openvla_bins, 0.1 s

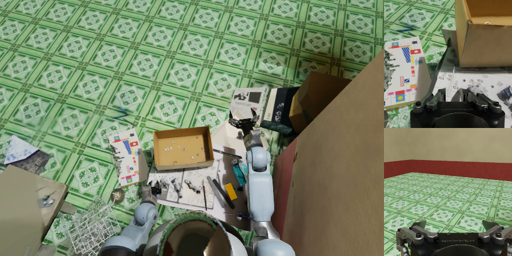R 240 -95 1244, -13 -75 65, 99 -14 4, 104. L -201 288 1346, -2 -27 96, 100 -6 1, 27. Camera 1357, -2 -41 -91

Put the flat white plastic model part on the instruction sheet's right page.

128 128 128 128 128 128 255 129 128 128 128 128 127 65
